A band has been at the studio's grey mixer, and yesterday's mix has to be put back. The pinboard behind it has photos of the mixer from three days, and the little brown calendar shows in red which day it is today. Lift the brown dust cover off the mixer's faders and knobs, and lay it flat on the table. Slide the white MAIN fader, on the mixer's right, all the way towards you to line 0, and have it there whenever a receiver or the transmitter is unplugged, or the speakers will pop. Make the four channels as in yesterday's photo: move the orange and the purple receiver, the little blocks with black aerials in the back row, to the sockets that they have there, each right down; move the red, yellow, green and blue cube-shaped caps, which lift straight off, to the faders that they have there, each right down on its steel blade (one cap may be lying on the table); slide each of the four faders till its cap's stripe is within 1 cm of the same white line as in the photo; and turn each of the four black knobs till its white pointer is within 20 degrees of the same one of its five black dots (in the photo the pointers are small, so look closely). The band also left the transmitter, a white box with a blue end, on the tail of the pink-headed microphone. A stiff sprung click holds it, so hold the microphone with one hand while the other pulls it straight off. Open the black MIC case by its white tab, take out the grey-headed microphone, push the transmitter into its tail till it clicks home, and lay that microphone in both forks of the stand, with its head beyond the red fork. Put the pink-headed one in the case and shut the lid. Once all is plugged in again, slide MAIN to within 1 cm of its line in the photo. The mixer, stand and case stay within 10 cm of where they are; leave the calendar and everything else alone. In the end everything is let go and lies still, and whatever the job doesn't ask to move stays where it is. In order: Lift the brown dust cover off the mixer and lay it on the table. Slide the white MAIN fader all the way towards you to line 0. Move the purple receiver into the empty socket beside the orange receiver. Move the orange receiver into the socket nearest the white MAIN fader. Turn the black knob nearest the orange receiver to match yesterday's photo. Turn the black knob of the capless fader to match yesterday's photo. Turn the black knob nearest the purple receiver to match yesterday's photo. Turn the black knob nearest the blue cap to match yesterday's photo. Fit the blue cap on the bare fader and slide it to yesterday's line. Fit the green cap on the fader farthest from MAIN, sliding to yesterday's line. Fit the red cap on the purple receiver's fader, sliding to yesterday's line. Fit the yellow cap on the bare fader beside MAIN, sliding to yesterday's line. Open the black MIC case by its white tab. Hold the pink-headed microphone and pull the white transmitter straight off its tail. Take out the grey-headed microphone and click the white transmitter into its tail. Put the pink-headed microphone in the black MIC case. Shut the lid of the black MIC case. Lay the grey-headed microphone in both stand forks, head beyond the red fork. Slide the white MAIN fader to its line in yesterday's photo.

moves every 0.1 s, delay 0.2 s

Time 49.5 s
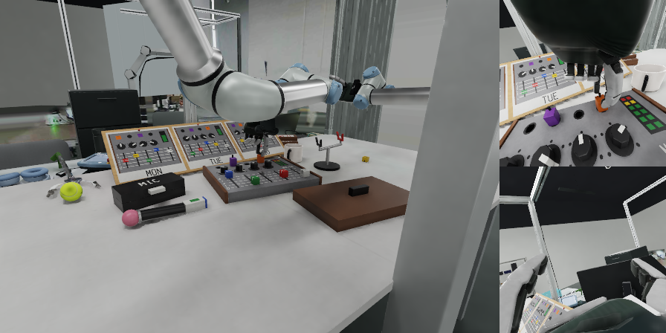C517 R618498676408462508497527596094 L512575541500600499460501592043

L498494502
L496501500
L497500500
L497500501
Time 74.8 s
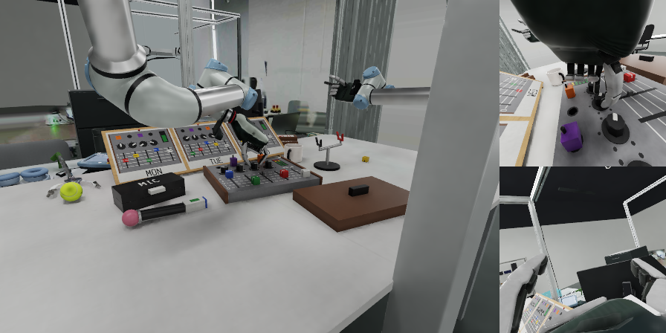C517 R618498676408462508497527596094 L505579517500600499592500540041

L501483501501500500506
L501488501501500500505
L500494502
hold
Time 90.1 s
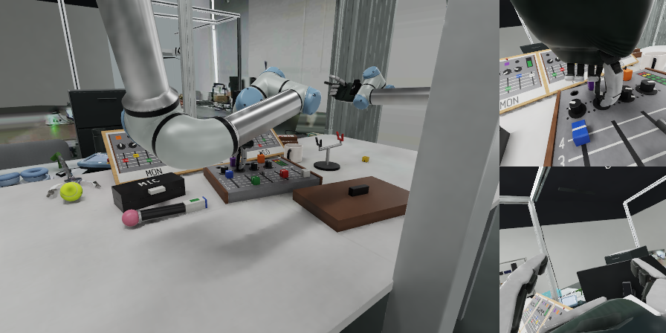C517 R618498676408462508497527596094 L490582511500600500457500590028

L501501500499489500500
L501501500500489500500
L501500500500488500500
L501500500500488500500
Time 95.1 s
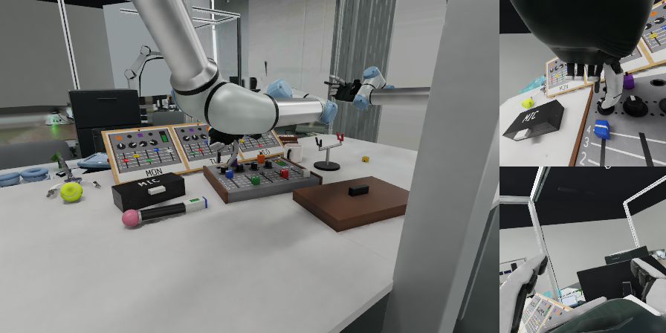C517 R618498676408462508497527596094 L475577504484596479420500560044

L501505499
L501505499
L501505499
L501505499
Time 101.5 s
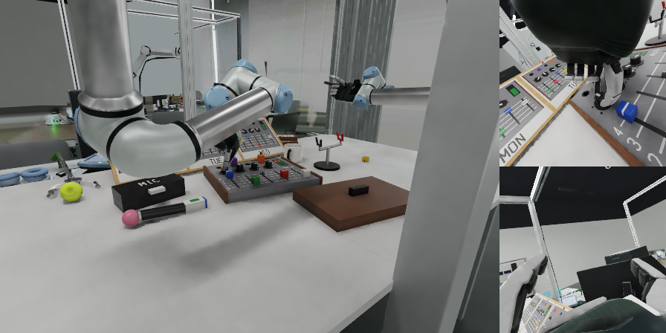C517 R618498676408462508497527596094 L475582504474597503511500599029

L499500500500512500500
L499500500500512500500
L499500500500512500500
L499501500500512500500
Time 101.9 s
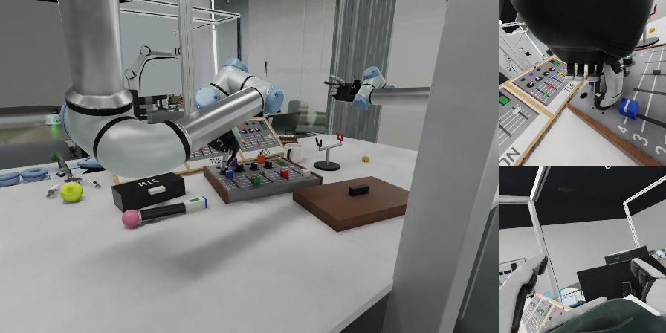C517 R618498676408462508497527596094 L475582504475597506526500597029

L499501500500512500500
L499500501500512500500
L499500501500512500500
L499500501500512500500
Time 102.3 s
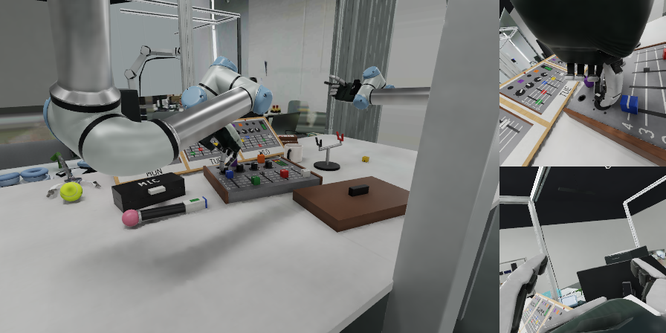C517 R618498676408462508497527596094 L475582504476597510539500592029

L499500501500512500500
L499500501500512500500
L499501501501512500500
L499501501501512500500
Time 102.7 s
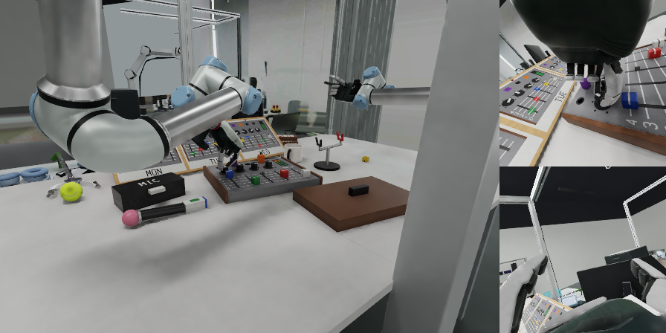C517 R618498676408462508497527596094 L475582504478597513554501584029

L499500501500512500500
L499500501500512500500
L499500501500512500500
L499500501500512500500
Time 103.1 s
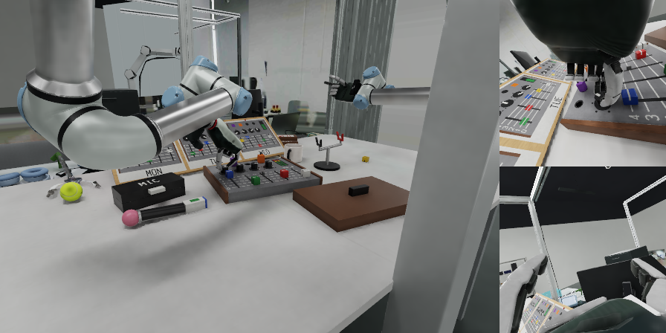C517 R618498676408462508497527596094 L475582504480597516565500576029

L499500501500512500500
L499500501500512500500
L499500501501512500500
L499500501500512500500
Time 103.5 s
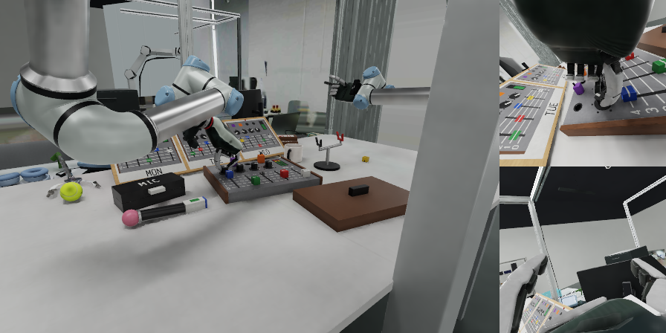C517 R618498676408462508497527596094 L475582504484597520578500563029

L499500501500512500500
L499500501500512500500
L499500501500511500500
L499500501500511500500
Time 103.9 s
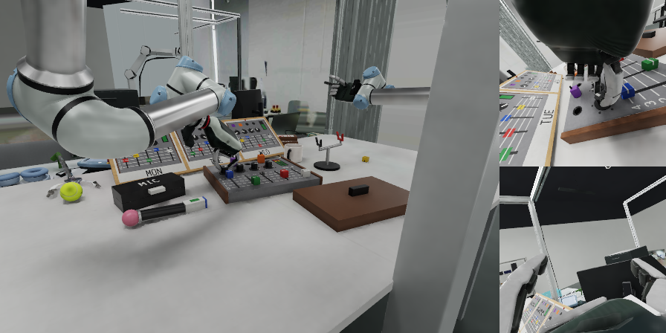C517 R618498676408462508497527596094 L475582504487597522586500550029

L499500501500512500500
L499500501501508500500
L499500501500503500500
L499500501500500500521
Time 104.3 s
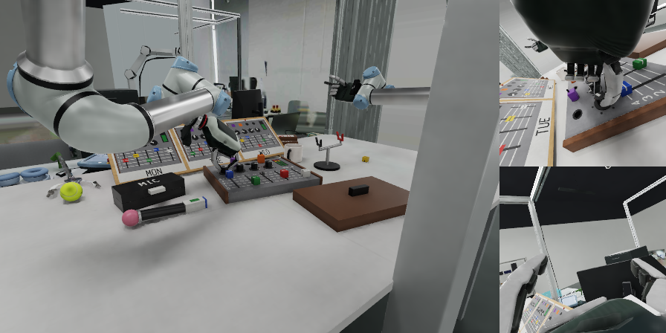C517 R618498676408462508497527596094 L475582504490597523592500539029

L499500501500500500521
L499500501500500501509
hold
hold
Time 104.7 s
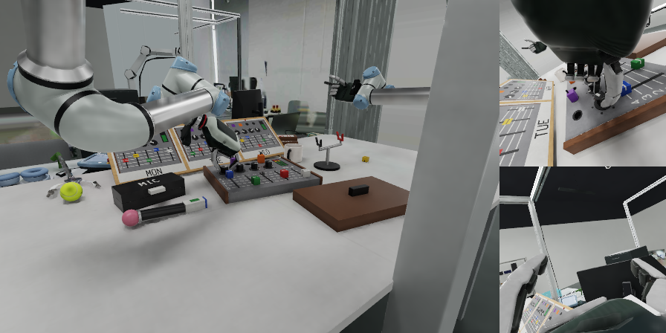C517 R618498676408462508497527596094 L475582504490597523592500539037

hold
L500496500500500500506
L499491500500500500506
L499486500500500500507
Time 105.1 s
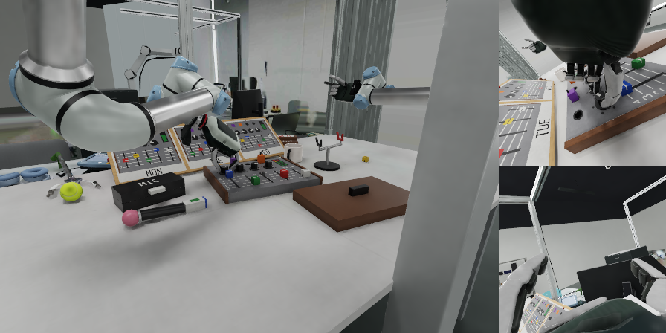C517 R618498676408462508497527596094 L475582505490597523592500539038

L499485501501500500507
L500485501501500500508
L500485500500500500506
L499491499
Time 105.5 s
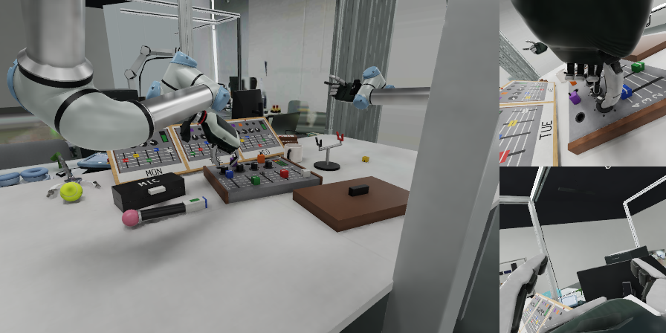C517 R618498676408462508497527596094 L475577505490597524592500539043

L500495501
L500498501
hold
hold
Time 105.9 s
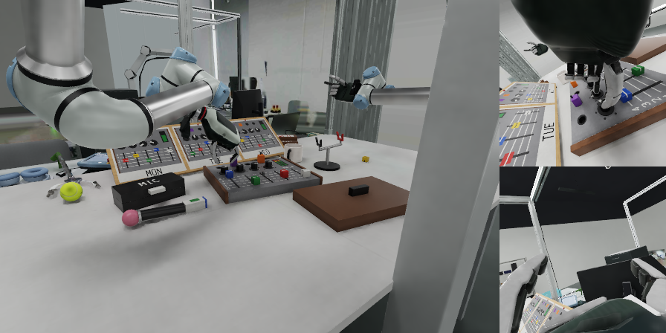C517 R618498676408462508497527596094 L475575504490597523592500540044

hold
L505499486498500499500
L516499459494500497500
L519500447491500496500
L513502464494500498500
L504502488
L501502498
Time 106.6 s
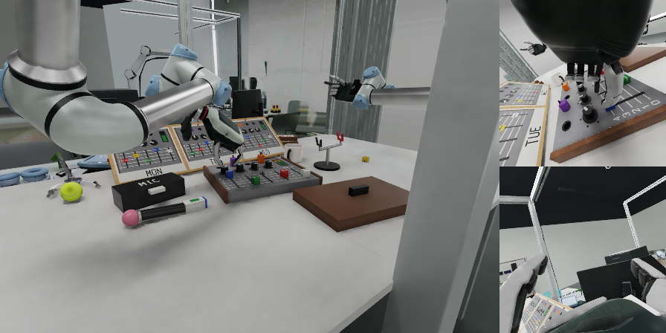C517 R618498676408462508497527596094 L480574491493599516592500540044

L501502499
L501502499
L501502499
hold
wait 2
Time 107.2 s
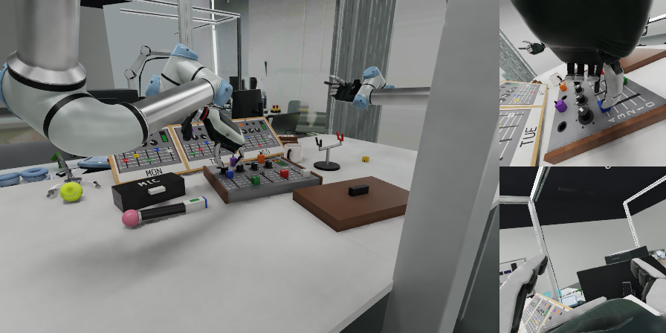C517 R618498676408462508497527596094 L480574491493598516592500539044

hold
L501506500
L502512499
L502512500
L501511500
L501511500
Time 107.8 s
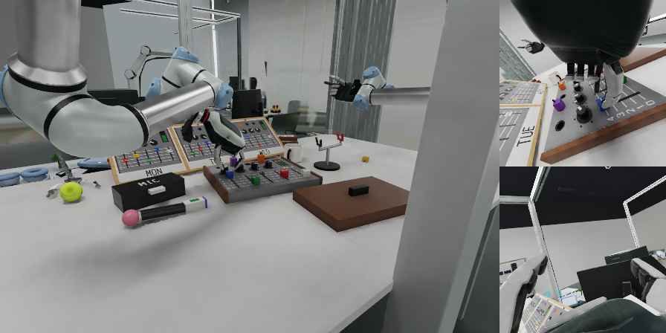C517 R618498676408462508497527596094 L480578490493598516592500540044

L502511500
L501510500
L501510501
L500507500
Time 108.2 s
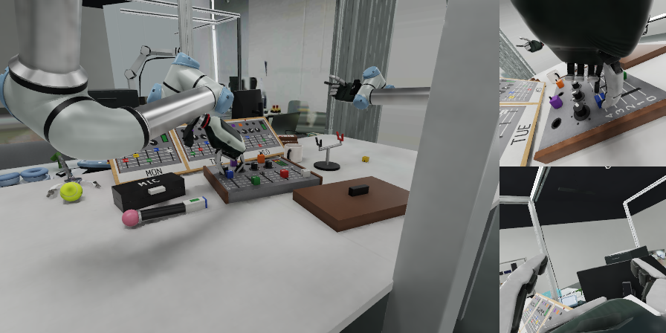C517 R618498676408462508497527596094 L481582490493598516592500540044

L500503500
hold
L501499501500500500460
L501499501500500500460
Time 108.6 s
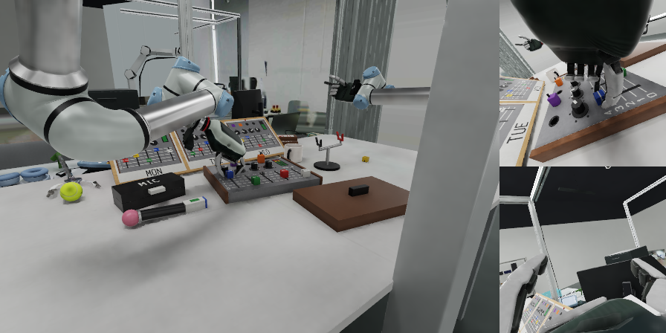C517 R618498676408462508497527596094 L481583490493598516592500540044

L501499501500500500479
L500499501500500500482
L500499501500500500482
L500499501500500500482
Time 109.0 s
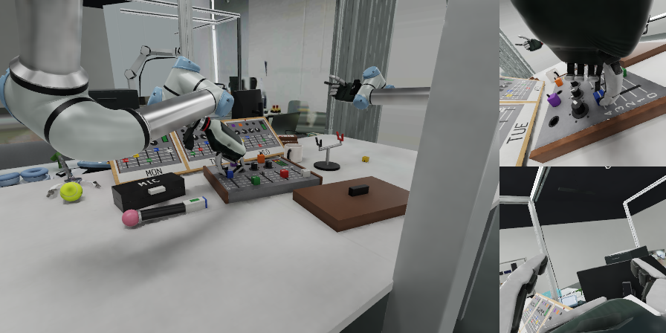C517 R618498676408462508497527596094 L481583490493599516592500540024

L500494500
L500489500
L500484501
L499483501
L499483501
L499484500
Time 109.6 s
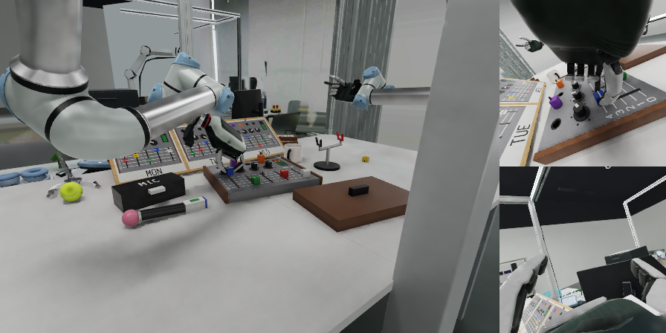C517 R618498676408462508497527596094 L481579490493599516592500540024

L500490501
L500495500
hold
hold
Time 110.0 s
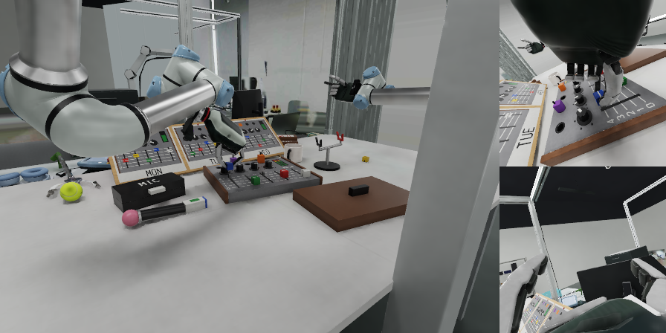C517 R618498676408462508497527596094 L481575490493599516592500540024

hold
L533503510
L596507524
L623507526
L582503514
L524501502
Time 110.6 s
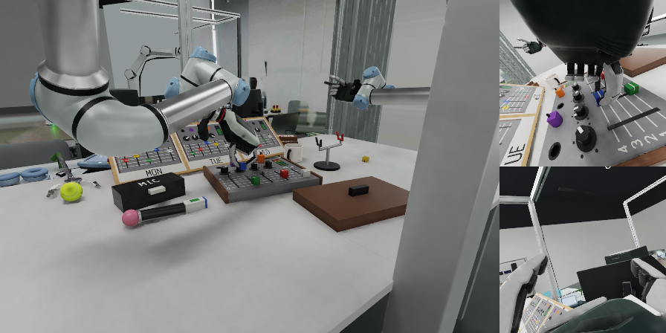C517 R618498676408462508497527596094 L511576498493598516592500540024

L500501498
L500501498
hold
hold
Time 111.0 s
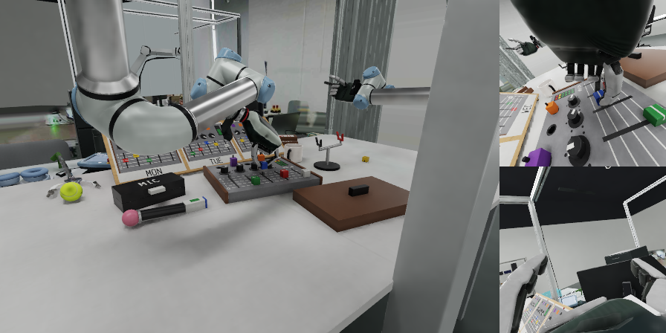C517 R618498676408462508497527596094 L514576498493598516592500540024

hold
L500503499
L499505499
L499506500
L499506500
L500505500
L500505500
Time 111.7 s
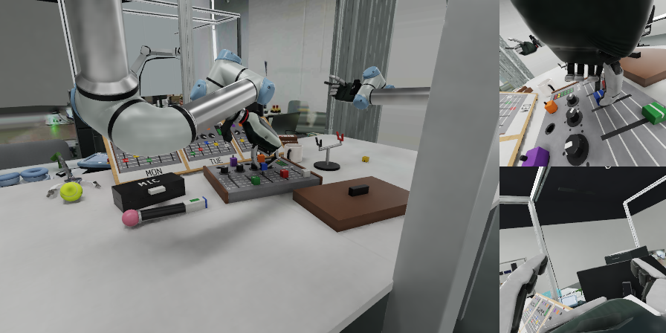C517 R618498676408462508497527596094 L514578497493598516592500540023

L500504501
L499505500
L499504500
L500504500
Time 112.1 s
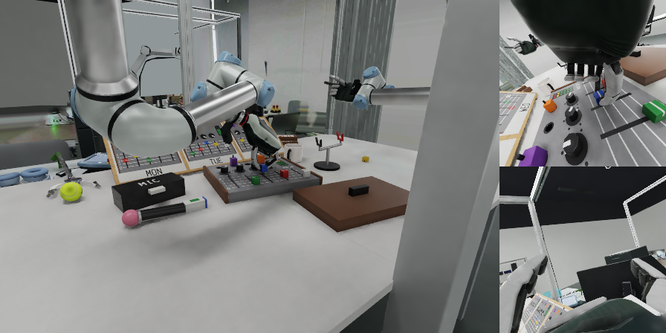C517 R618498676408462508497527596094 L514579498493598516592500540023

L500503501
L500503501
L500503501
L500503500
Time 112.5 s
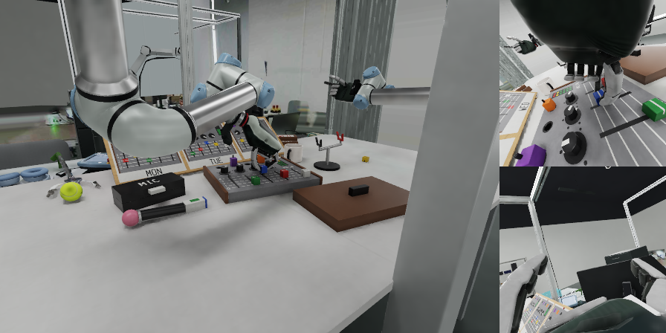C517 R618498676408462508497527596094 L514580498493598516592500540023

L500504500
L500504500
L499504500
L499503500
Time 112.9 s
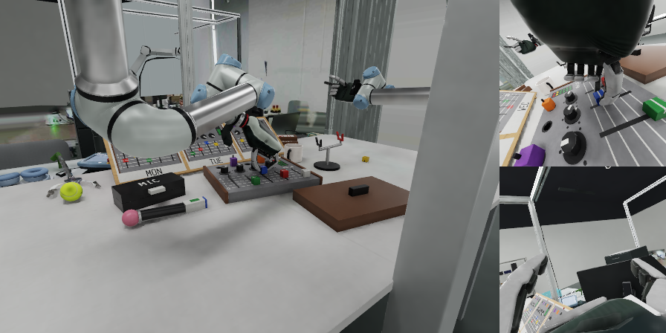C517 R618498676408462508497527596094 L514581498493598516592500540023

L499503500
L500504500
L500503500
L499502500
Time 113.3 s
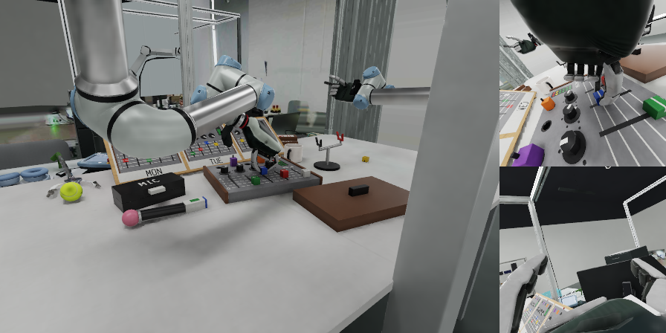C517 R618498676408462508497527596094 L514582498493598516592500540023

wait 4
L498500503
L497500506
L495499511
L493498515
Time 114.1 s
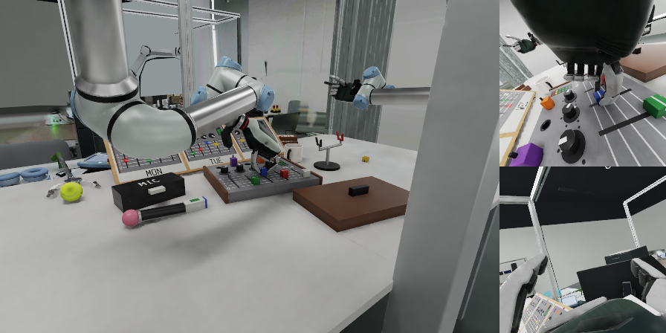C517 R618498676408462508497527596094 L513583498493599516592500539023

L495498511
L496498510
L496498509
L496498508
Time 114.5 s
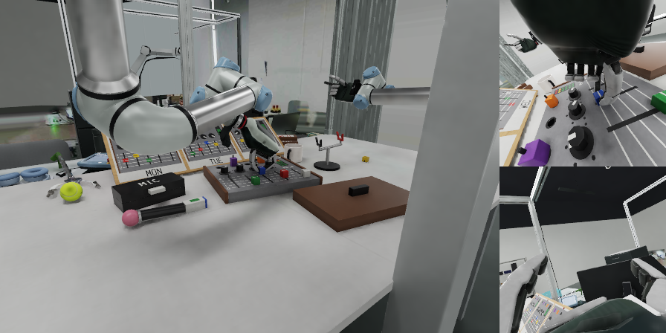C517 R618498676408462508497527596094 L512583502493599515592500539023

L498498504
L499498502500500500526
L499498502500500500526
L499498502500500500515
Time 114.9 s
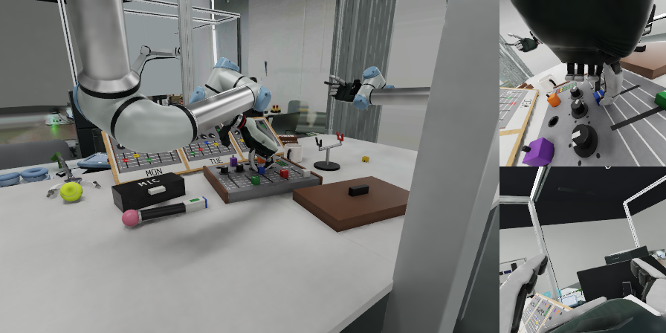C517 R618498676408462508497527596094 L511583503493599515592501540030

L501499501501500500506
hold
hold
L501501498
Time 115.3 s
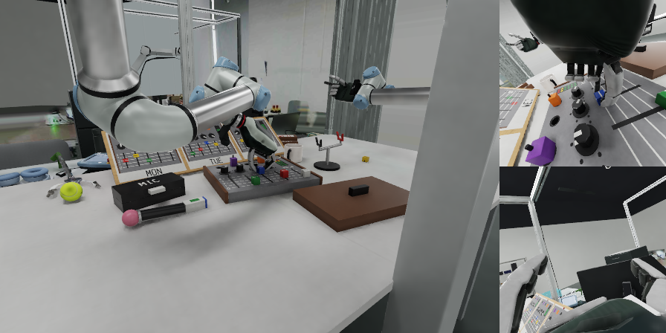C517 R618498676408462508497527596094 L511582504493598516592500540037

L501495498499500500506
L500489499499500500506
L500483500500500499507
L500481503501500499506
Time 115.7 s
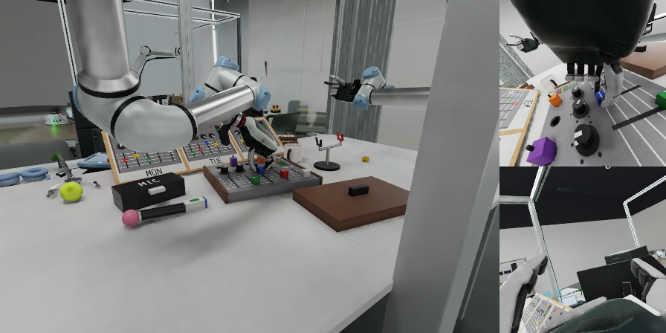C517 R618498676408462508497527596094 L511581503493599515592501540039

L500482502501500500507
L499483501500500501506
L500481502501500500505
L500481502
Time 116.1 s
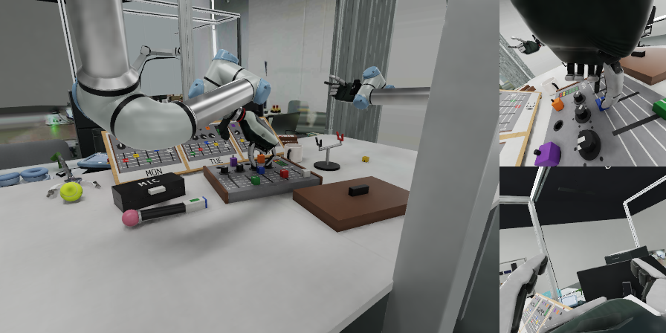C517 R618498676408462508497527596094 L511575503493599515592501540044

L499488502
L498495501
L500497502
L500498502
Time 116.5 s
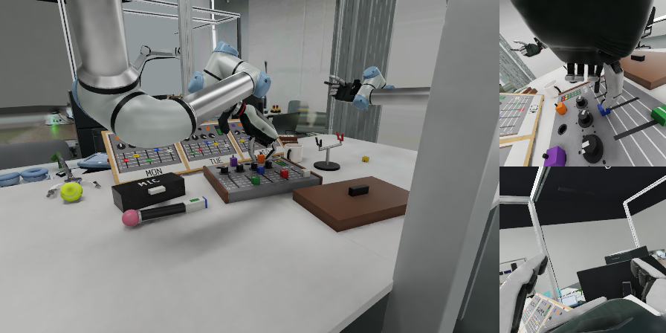C517 R618498676408462508497527596094 L511571503493599516592500540044

L500498502
L499498501
L500498501
hold
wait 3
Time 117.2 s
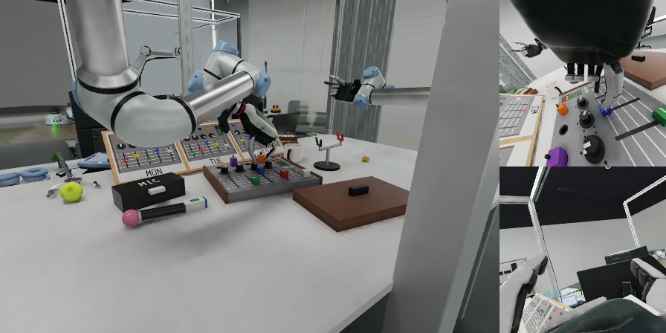C517 R618498676408462508497527596094 L511570503493598516592500540044

L498503492
L495508471
L490512444
L488513426
L487509427
L491506447
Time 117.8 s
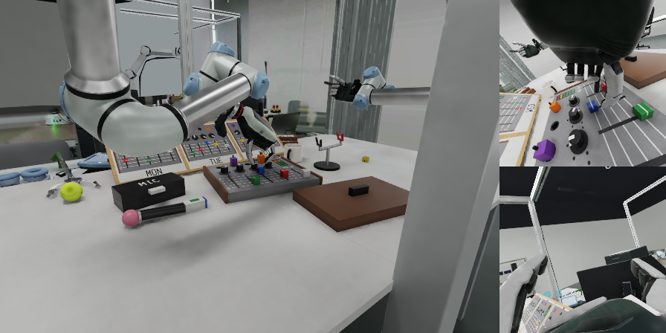C517 R618498676408462508497527596094 L508573488493598516592500540044

L495503474
L499502493
hold
hold
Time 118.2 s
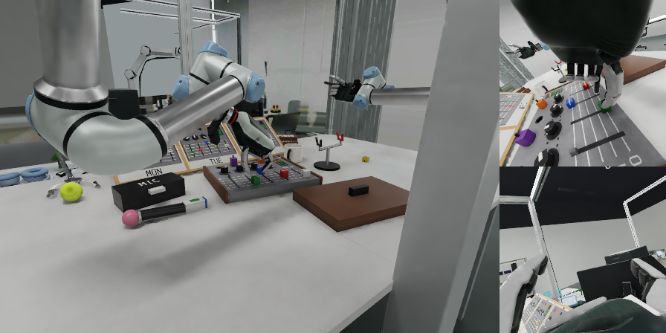C517 R618498676408462508497527596094 L506574475493598516592500540044

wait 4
L500507499
L500512499
L500512499
L500511500
L500511500
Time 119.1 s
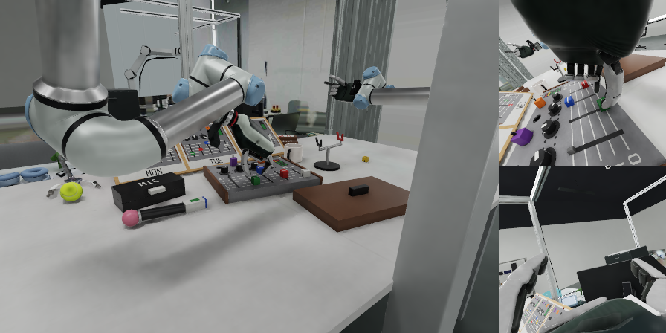C517 R618498676408462508497527596094 L506577474493598516592500540044

L500511500
L500509500
L500509500
L500506500
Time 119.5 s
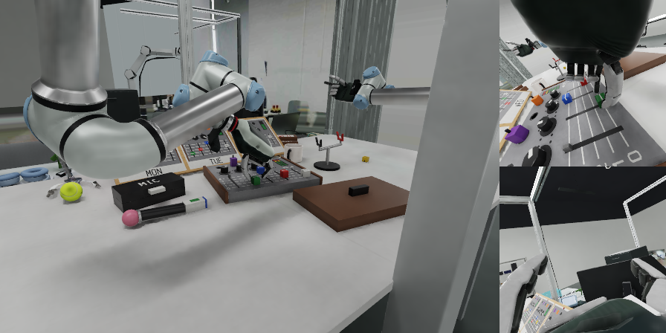C517 R618498676408462508497527596094 L506581474493598516592500540044

L500503500
hold
L500500500500500500460
L500500500500500500460
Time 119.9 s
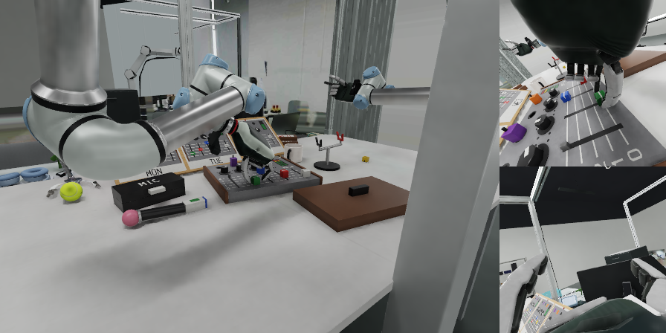C517 R618498676408462508497527596094 L506583474493598516592500540034

L500500500500500500479
L500500500500500500482
L500500500500500500482
L500500500500500500482
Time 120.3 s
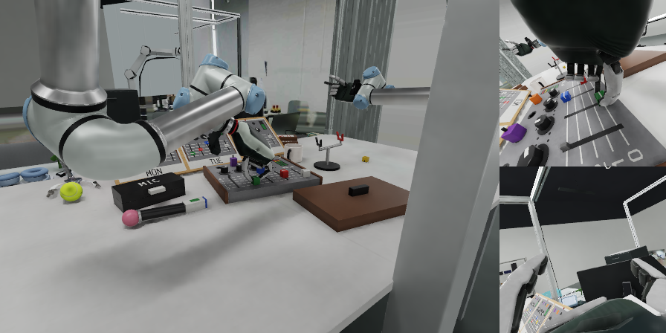C517 R618498676408462508497527596094 L506583474493598516592500540023

L500495500
L500489500
L500484500
L499482502
L500483502
L500483502
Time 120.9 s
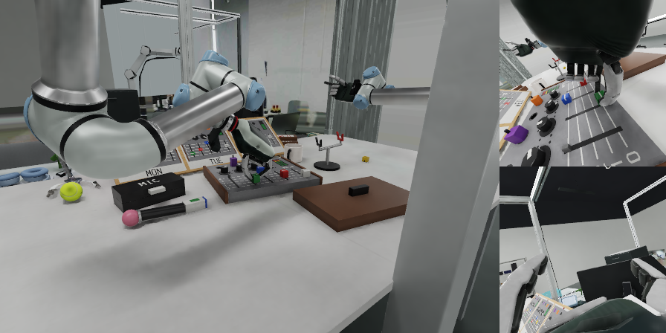C517 R618498676408462508497527596094 L506578474493599516592500540023

L501488502
L500493502
L500497502
L500498501
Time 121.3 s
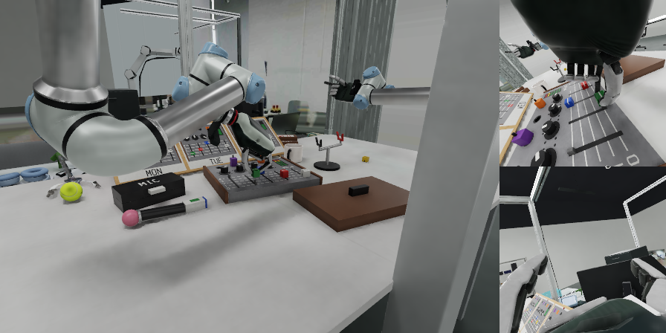C517 R618498676408462508497527596094 L506575474493599516592500540023

L500498501
L500498501
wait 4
L487500512
L455498536
L421496555
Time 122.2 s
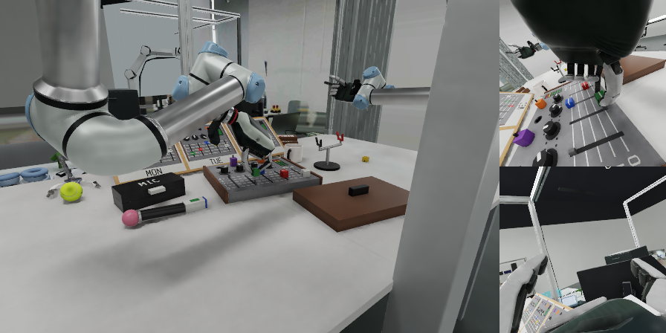C517 R618498676408462508497527596094 L505574475494598516592500539023

L421494548
L456496523
L488499505
hold
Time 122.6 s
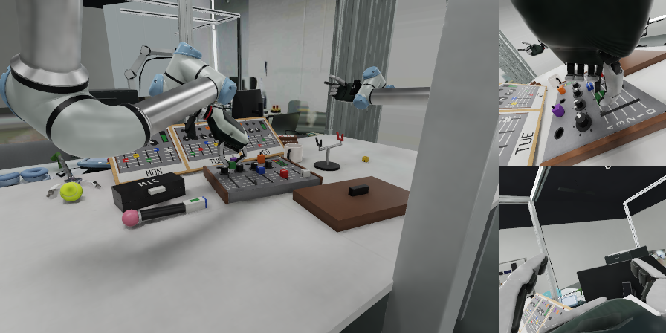C517 R618498676408462508497527596094 L481572491493598516592500539023

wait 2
L500505500
L501508500
L501511500
L500509499
L499508499
